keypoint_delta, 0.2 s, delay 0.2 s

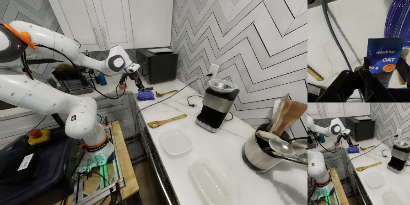R -94 369 719, 43 90 5, -10 -1 99, 47. Camera 508, -1 58 82, 100 2 0

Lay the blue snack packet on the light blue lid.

R472550611487504538495505458
